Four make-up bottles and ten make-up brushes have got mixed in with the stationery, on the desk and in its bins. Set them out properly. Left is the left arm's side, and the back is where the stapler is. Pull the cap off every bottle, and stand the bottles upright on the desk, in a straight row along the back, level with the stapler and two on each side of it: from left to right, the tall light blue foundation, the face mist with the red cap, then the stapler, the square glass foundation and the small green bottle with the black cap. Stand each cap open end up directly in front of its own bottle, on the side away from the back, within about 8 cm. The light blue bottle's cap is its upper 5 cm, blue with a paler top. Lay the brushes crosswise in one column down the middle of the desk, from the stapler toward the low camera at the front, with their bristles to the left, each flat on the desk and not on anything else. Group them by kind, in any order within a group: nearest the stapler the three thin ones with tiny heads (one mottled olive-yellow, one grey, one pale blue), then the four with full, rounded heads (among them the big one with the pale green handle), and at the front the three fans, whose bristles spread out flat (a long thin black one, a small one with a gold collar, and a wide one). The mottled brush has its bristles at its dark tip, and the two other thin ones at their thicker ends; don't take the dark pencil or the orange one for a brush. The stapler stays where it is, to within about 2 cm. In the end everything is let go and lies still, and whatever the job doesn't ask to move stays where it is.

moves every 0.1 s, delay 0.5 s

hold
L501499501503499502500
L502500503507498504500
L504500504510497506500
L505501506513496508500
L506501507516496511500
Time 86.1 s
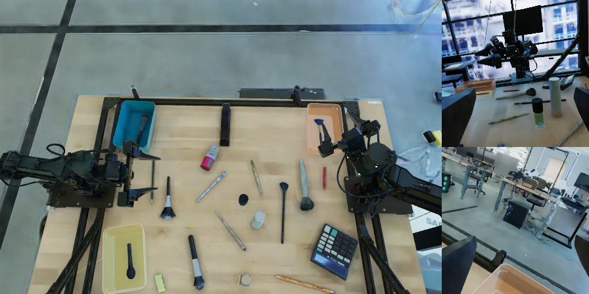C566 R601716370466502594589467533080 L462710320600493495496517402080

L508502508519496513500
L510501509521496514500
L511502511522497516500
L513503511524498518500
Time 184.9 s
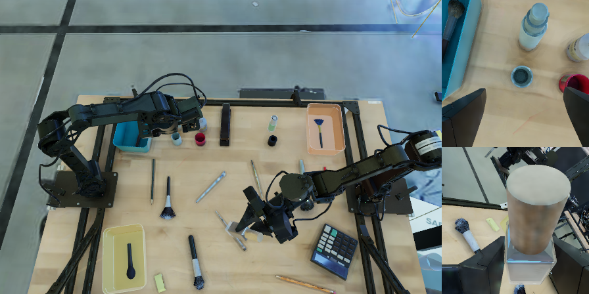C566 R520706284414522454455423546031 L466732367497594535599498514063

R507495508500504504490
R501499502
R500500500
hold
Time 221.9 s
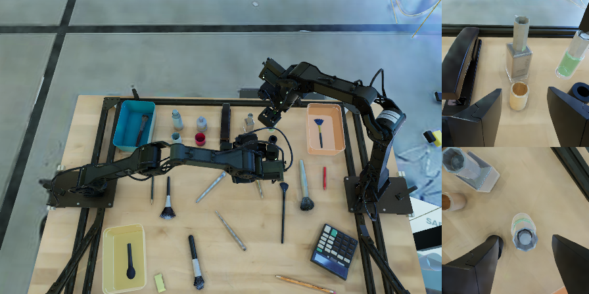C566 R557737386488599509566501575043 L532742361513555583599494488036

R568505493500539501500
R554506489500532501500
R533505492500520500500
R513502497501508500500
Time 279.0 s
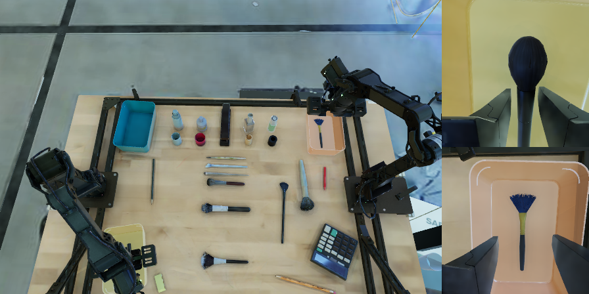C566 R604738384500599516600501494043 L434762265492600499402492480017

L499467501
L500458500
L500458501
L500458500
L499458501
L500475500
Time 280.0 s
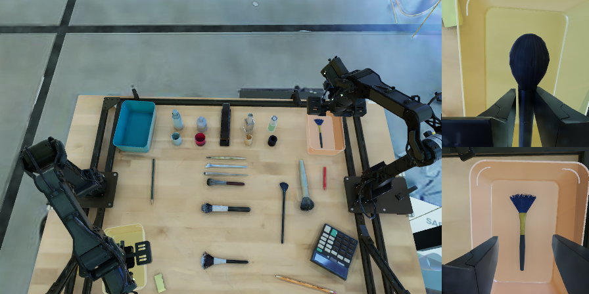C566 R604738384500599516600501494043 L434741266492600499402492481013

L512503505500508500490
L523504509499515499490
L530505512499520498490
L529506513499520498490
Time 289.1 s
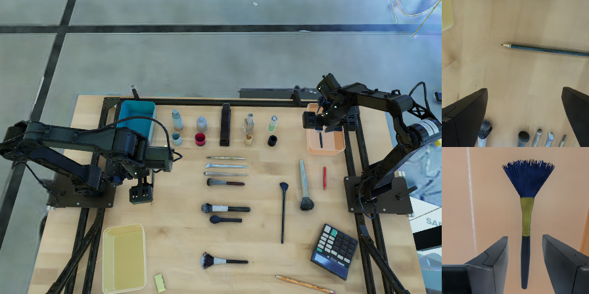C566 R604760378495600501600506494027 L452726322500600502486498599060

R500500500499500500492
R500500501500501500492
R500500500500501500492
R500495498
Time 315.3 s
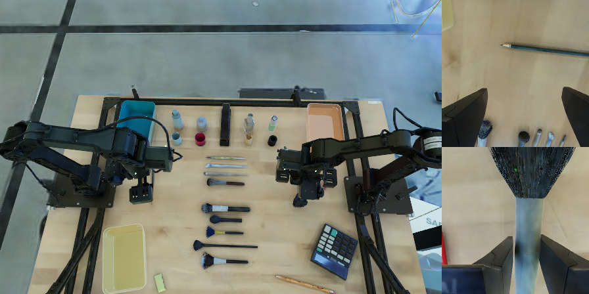C566 R571752329500600500401500516019 L452726322500600502486498599060

R460495497499524500490
R459497496499525500490
R459498496499526500490
R460500495499526500490
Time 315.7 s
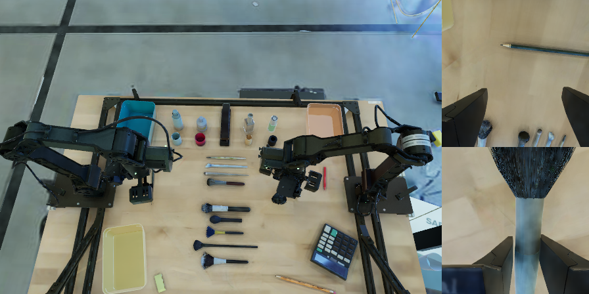C566 R558749330500600500409500542019 L452726322500600502486498599060

R462503495499525500490
R464505493499525500490
R466506493499524499490
R468507492499523500490
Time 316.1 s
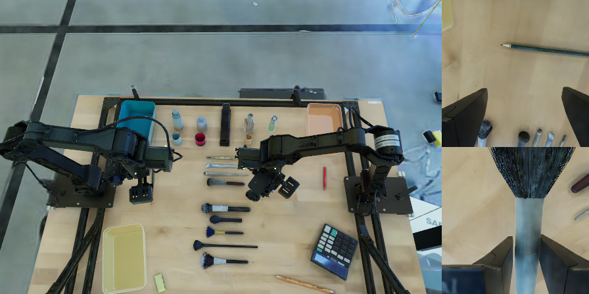C566 R542747329500600500428500570019 L452726322500600502486498599060

R471508492500522500490
R475510492500520500490
R478509493499518500490
R482508494499516500490
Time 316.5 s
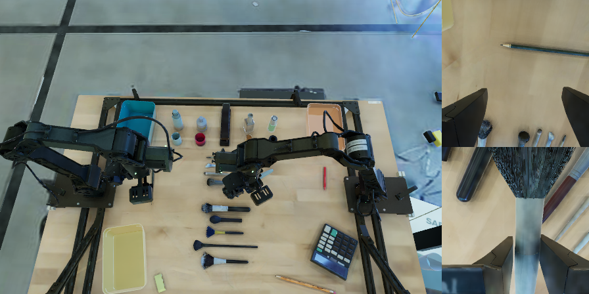C566 R527749328500600499457501590019 L452726322500600502486498599060

R485508495499514500490
R488507496500511500490
R492505497500508500490
R496502498500505500490
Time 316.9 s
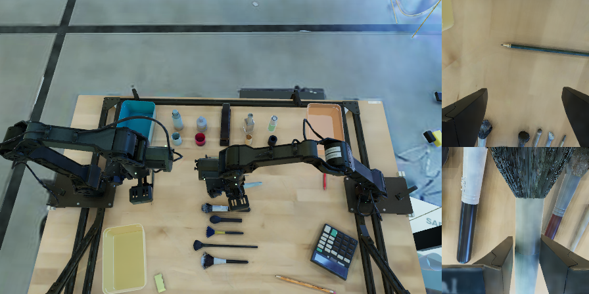C566 R517752324500600499485501599019 L452726322500600502486498599060

R498501499
hold
hold
hold
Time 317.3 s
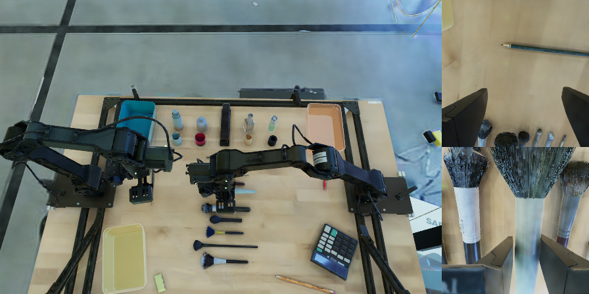C566 R512755323500600499502501600019 L452726322500600502486498599060

hold
hold
hold
hold
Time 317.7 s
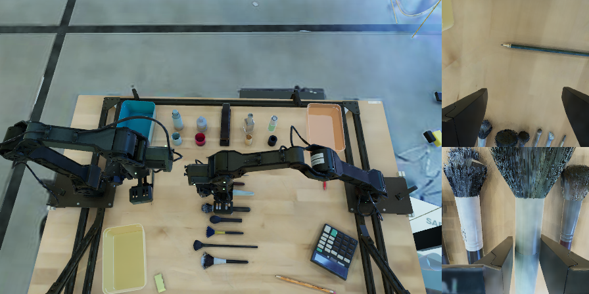C566 R511756322500600499506501600019 L452726322500600502486498599060

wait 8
R500506500
R500512500
R500516500
R500511500
R500507500
R500507500
R500505500500500500514
R500502500500500500512
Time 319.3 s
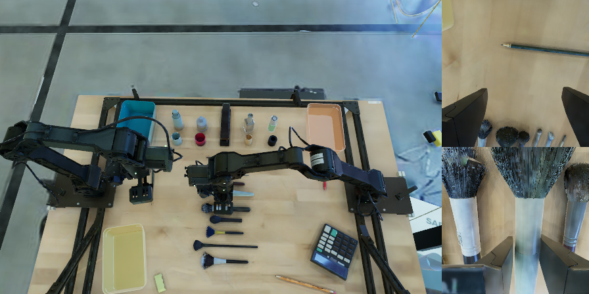C566 R511759322500600499506501600019 L452726322500600502486498599060

R501500500500500499510
hold
hold
hold
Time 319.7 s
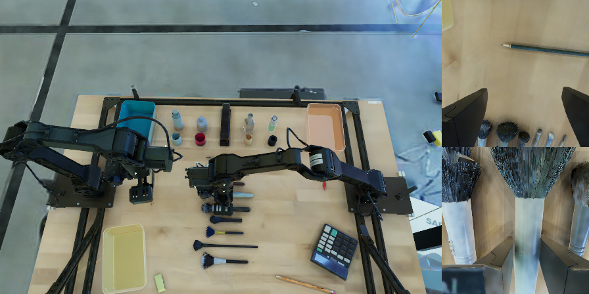C566 R511762322500600499506501600019 L452726322500600502486498599060

R500495500
R500488500
R501485499
R501486500
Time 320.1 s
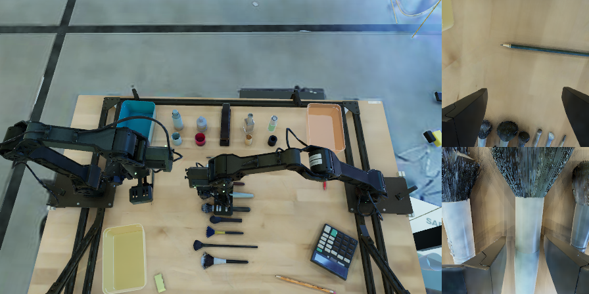C566 R511762322500600499506501600029 L452726322500600502486498599060

R500486500500500501530
R500486500500500501530
R500484500500500500519
R501484500
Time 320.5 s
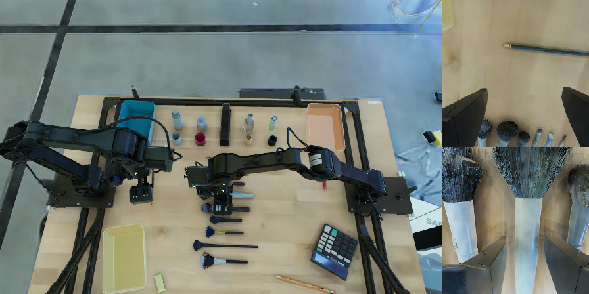C566 R511759322500600499506501600029 L452726322500600502486498599060

R501487499
R502494500
R499498500
hold
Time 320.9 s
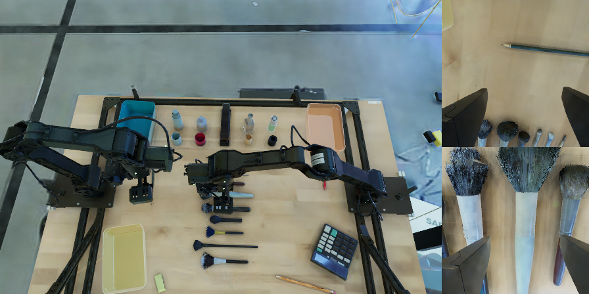C566 R511754322499600499506501600057 L452726322500600502486498599060

hold
hold
hold
R502498500
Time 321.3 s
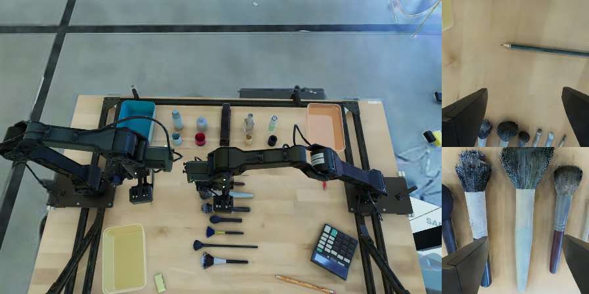C566 R511750322500600499506501600059 L452726322500600502486498599060

R508491499
R516483498
R524477498500499500500
R532474497
R540472497
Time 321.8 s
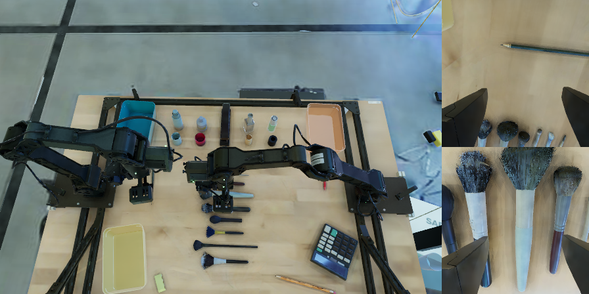C566 R511750322500600499506501600059 L452726322500600502486498599060

R545473497500498500500
R549475497
R552479498
R553484498500499500500
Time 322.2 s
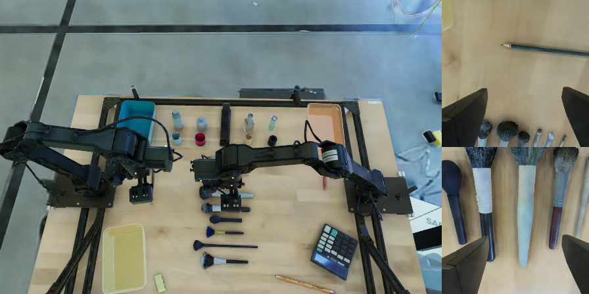C566 R518743321501600499505501600059 L452726322500600502486498599060

R551490499
R546494500500499500500
R539497500
R529499499
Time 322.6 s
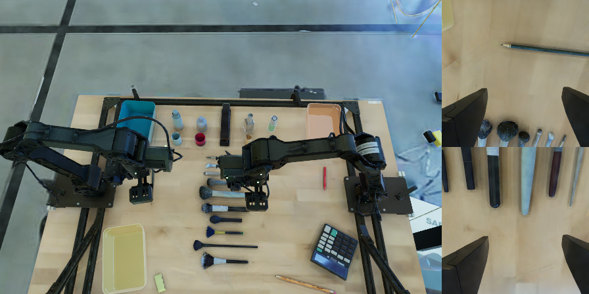C566 R536731320500600499503501600059 L452726322500600502486498599060

R517500500
R507500500
hold
hold
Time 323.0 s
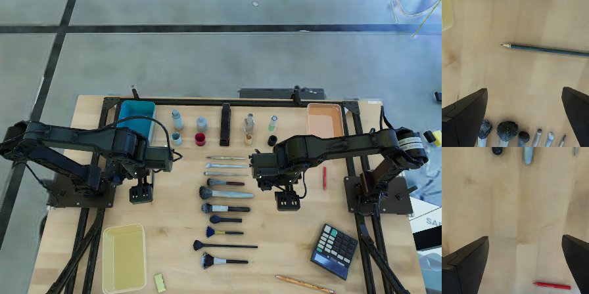C566 R556727319500600499502501600059 L452726322500600502486498599060

hold
hold
hold
hold
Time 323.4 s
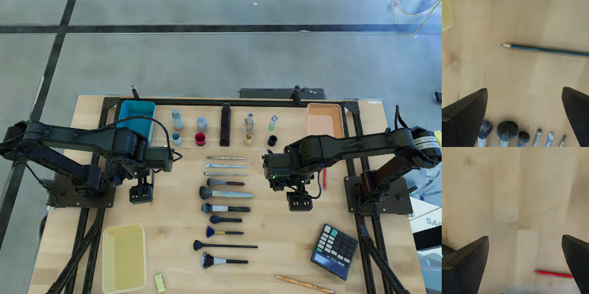C566 R562727319500600499501501600059 L452726322500600502486498599060

hold
hold
hold
hold
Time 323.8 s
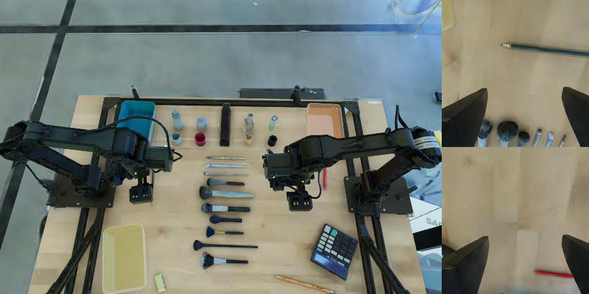C566 R562727319500600499501501600059 L452726322500600502486498599060

hold
hold
hold
hold
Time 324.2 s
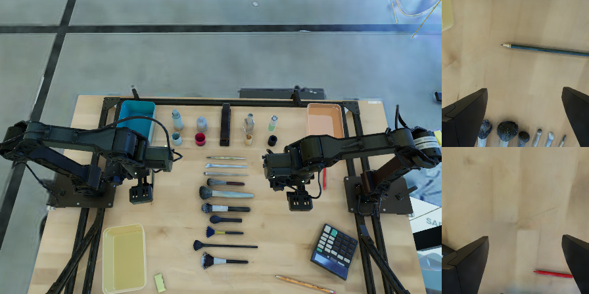C566 R562727319500600499501501600059 L452726322500600502486498599060

done
